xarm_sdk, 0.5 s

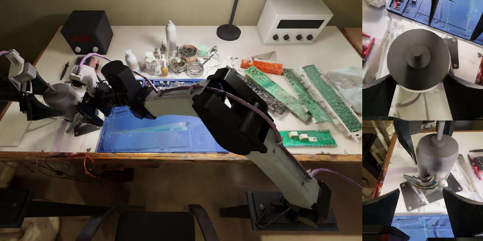R 280 191 79, 1 98 -19, 100 -1 -1, 87. L 306 299 71, 31 -77 -56, -93 -38 1, 85. Camera -19 -122 524, 49 1 -87, 1 -100 0
right.set_servo_cartesian([279.5, 190.7, 79.0, -178.1, -79.0, 87.7])
right.set_gripper_position(846)
left.set_servo_cartesian([306.0, 299.4, 71.3, 178.5, -56.2, -66.5])
left.set_gripper_position(828)

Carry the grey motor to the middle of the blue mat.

right.set_servo_cartesian([279.7, 190.7, 79.1, -177.9, -79.0, 87.6])
right.set_gripper_position(850)
left.set_servo_cartesian([266.9, 266.8, 81.2, 169.6, -63.2, -73.2])
left.set_gripper_position(454)
